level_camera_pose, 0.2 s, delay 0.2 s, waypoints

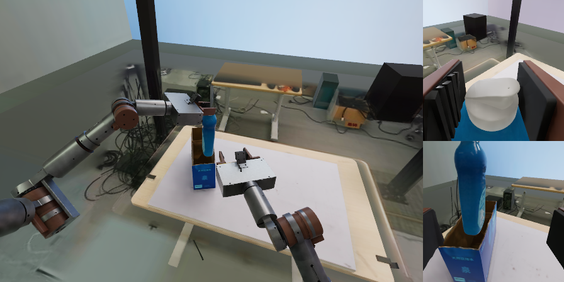R 73 450 462, -21 13 97, 98 0 21, 72. L -6 373 616, 86 27 44, 46 0 -89, 34. Base. Camera 751, 1 65 76, 100 -1 0
R518612365479513597598500521072 L498593404586527544546500411034 B500500500

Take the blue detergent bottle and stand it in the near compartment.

L493591406587525542543500410000
